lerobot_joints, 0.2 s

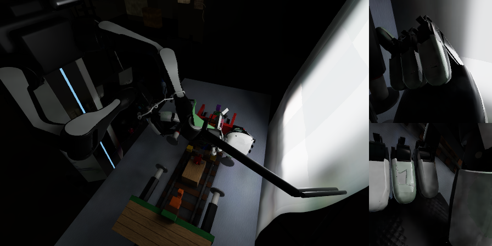R joints -18 -105 50 135 84 18, 372 117 141, 100 -9 0, 0 0 100, 28, tips 39 95 68, 40 41 73, 23 74 8, 39 72 -5, 53 72 -17. L joints 13 -113 113 74 60 27, 596 141 121, -3 35 -94, 100 7 0, 28, tips 29 -100 73, 31 -45 74, 20 -74 9, 32 -73 -5, 47 -73 -20. Camera 619 -317 679, -32 60 -73, 88 47 0
{"right_j1.pos": -17.6, "right_j2.pos": -105.2, "right_j3.pos": 50.4, "right_j4.pos": 134.8, "right_j5.pos": 83.8, "right_j6.pos": 18.1, "right_grip.pos": 30, "right_thumb_x.pos": 39.0, "right_thumb_y.pos": 95.1, "right_thumb_z.pos": 67.7, "right_index_x.pos": 39.9, "right_index_y.pos": 41.2, "right_index_z.pos": 72.9, "right_middle_x.pos": 23.4, "right_middle_y.pos": 73.7, "right_middle_z.pos": 8.3, "right_ring_x.pos": 38.7, "right_ring_y.pos": 71.8, "right_ring_z.pos": -4.9, "right_little_x.pos": 52.8, "right_little_y.pos": 72.4, "right_little_z.pos": -16.6, "left_j1.pos": 13.2, "left_j2.pos": -112.9, "left_j3.pos": 113.2, "left_j4.pos": 73.8, "left_j5.pos": 59.8, "left_j6.pos": 26.8, "left_grip.pos": 29, "left_thumb_x.pos": 28.6, "left_thumb_y.pos": -100.0, "left_thumb_z.pos": 72.7, "left_index_x.pos": 30.9, "left_index_y.pos": -45.2, "left_index_z.pos": 74.1, "left_middle_x.pos": 19.5, "left_middle_y.pos": -73.9, "left_middle_z.pos": 8.9, "left_ring_x.pos": 32.0, "left_ring_y.pos": -72.9, "left_ring_z.pos": -4.8, "left_little_x.pos": 47.4, "left_little_y.pos": -72.7, "left_little_z.pos": -19.8}

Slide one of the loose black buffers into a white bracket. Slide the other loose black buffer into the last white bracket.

{"right_j1.pos": -17.6, "right_j2.pos": -105.2, "right_j3.pos": 50.4, "right_j4.pos": 134.8, "right_j5.pos": 83.8, "right_j6.pos": 18.1, "right_grip.pos": 0, "right_thumb_x.pos": 39.1, "right_thumb_y.pos": 95.0, "right_thumb_z.pos": 67.7, "right_index_x.pos": 39.9, "right_index_y.pos": 41.3, "right_index_z.pos": 72.8, "right_middle_x.pos": 23.3, "right_middle_y.pos": 73.7, "right_middle_z.pos": 8.2, "right_ring_x.pos": 38.6, "right_ring_y.pos": 71.8, "right_ring_z.pos": -5.0, "right_little_x.pos": 52.8, "right_little_y.pos": 72.4, "right_little_z.pos": -16.7, "left_j1.pos": 13.7, "left_j2.pos": -113.3, "left_j3.pos": 113.9, "left_j4.pos": 73.9, "left_j5.pos": 59.5, "left_j6.pos": 26.2, "left_grip.pos": 0, "left_thumb_x.pos": 28.5, "left_thumb_y.pos": -100.1, "left_thumb_z.pos": 72.7, "left_index_x.pos": 30.9, "left_index_y.pos": -45.1, "left_index_z.pos": 74.1, "left_middle_x.pos": 19.5, "left_middle_y.pos": -73.9, "left_middle_z.pos": 8.9, "left_ring_x.pos": 32.1, "left_ring_y.pos": -72.9, "left_ring_z.pos": -4.7, "left_little_x.pos": 47.3, "left_little_y.pos": -72.7, "left_little_z.pos": -19.9}
